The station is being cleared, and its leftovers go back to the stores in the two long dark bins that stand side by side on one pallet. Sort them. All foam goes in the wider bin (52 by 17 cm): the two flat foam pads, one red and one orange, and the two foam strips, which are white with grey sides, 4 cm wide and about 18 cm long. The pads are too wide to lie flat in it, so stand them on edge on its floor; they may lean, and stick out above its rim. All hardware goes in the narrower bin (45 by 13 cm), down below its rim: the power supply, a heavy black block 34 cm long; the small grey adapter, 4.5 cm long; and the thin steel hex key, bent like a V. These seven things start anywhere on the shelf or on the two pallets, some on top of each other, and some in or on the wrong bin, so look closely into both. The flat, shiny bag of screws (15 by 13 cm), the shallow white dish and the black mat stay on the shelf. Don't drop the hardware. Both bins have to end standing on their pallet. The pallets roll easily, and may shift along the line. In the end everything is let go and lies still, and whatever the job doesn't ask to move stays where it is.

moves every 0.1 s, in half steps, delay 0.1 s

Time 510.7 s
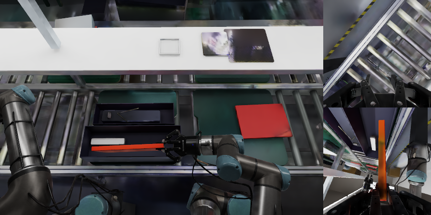C563 R491709312405529507500523403017 L330724341500600500436500577054

hold
R501512502
R501524502
R501536502502502499490
R500544500
R500548500
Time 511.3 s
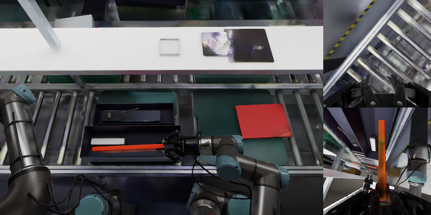C563 R491712312405529507500523403017 L330724341500600500436500577054

R500548500502504499490
R500542500
R500542500
R500542500
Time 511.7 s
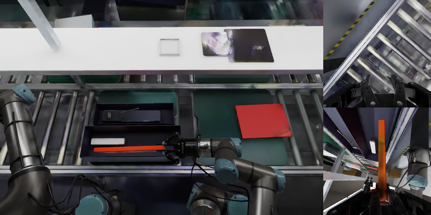C563 R491718312405530508499523403017 L330724341500600500436500577054

R500544500
R500548500
R501550502
R500550500
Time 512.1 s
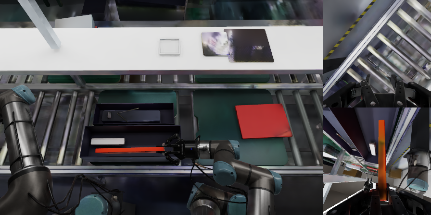C563 R491723312405530509498524403017 L330724341500600500436500577054

R500542500
R500542500
R500542500
R500546500
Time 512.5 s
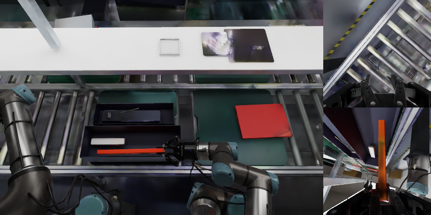C563 R491728312405530509498524403017 L330724341500600500436500577054

R500548500
R500550500
R500550500
R500542500
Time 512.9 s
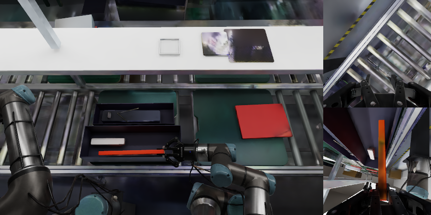C563 R491734312405530509498524403017 L330724341500600500436500577054

R500536500
R500530500
R500522500499500498520
R500514500499500498520
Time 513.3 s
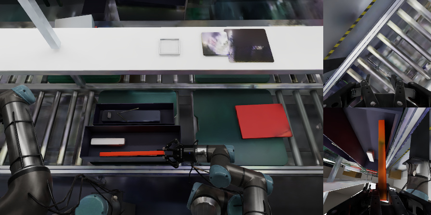C563 R491738312405530509498524403017 L330724341500600500436500577054

R500508500499500498520
R499506498500500500520
R499504498500500500516
hold
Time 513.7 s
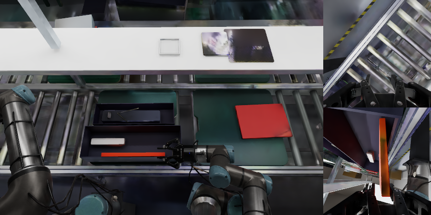C563 R491739312405530509498523403037 L330724341500600500436500577054

hold
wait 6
R509494500500500500507
R517490499500500500507
R524488500500500500507
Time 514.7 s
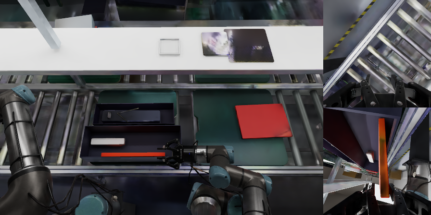C563 R491739312405530509498523403037 L330724341500600500436500577054

R529486500500500500507
R528486498
R528486498
R526486499
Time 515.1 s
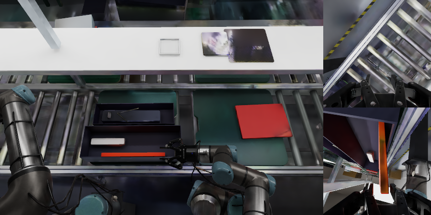C563 R494738311405530509498523403044 L330724341500600500436500577054

R523488498
R522490499
R520490500
R517492499
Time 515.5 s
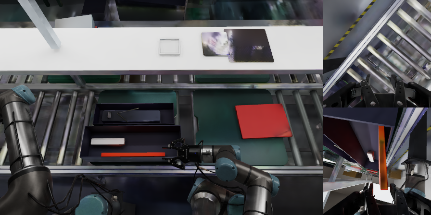C563 R497736311405530509498523403044 L330724341500600500436500577054

R515492500
R513494500
R517486499502500499540
R523480498502500499540
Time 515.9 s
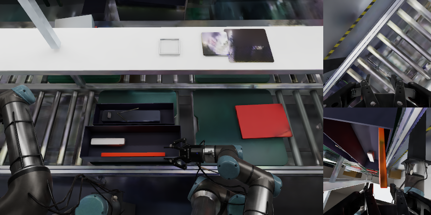C563 R499736311405529509498523403044 L330724341500600500436500577054

R522478499502500499540
R518482501501500497540
R512488501499500498532
R507494501499500498518
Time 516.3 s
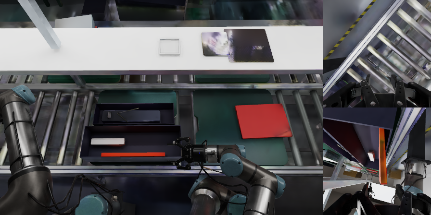C563 R501733311405530509498524403084 L330724341500600500436500577054

R504496500
hold
hold
hold
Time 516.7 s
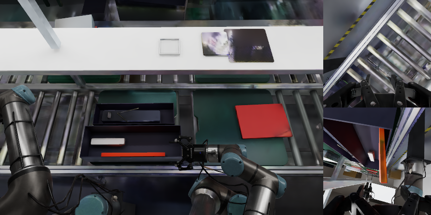C563 R501733311405530509498523403087 L330724341500600500436500577054

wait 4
R505502506502500499500
R521502526505502497500
R545506554513506494500
R577510590519512489500
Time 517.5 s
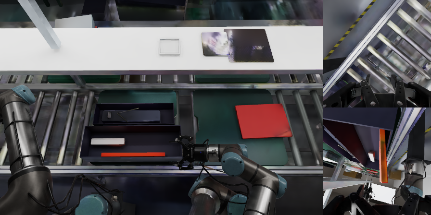C563 R503733313405531510498525403087 L330724341500600500436500577054

R614514623526518484500
R656522652531522477500
R701530673537526470500
R667526637530522475500
